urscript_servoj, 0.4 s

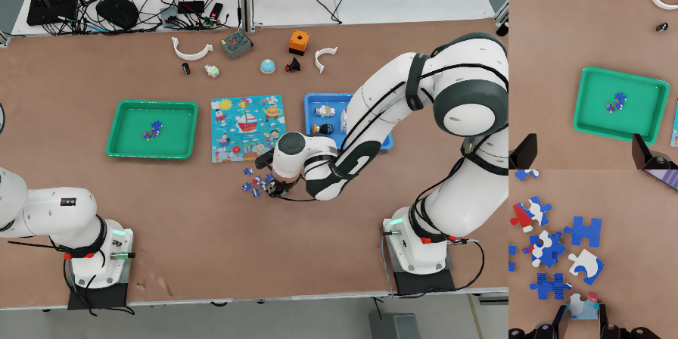R joints 36 20 29 -143 -27 160 58, 150 -96 19, -1 0 -100, 53 -85 0, 34. L joints 3 -3 -9 -91 2 87 -12, 530 491 506, 0 4 -100, 10 -99 -4, 90. Camera -233 9 1076, 41 0 -91, -4 -100 -1
servoj([0.6367, 0.3574, 0.4986, -2.4995, -0.4795, 2.7908, 1.0185]) # right
rq_move(159) # right
servoj([0.0475, -0.0591, -0.1490, -1.5797, 0.0428, 1.5216, -0.2010]) # left
rq_move(0) # left

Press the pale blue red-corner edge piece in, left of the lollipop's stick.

servoj([0.6504, 0.3298, 0.5018, -2.5301, -0.4800, 2.8013, 1.0465]) # right
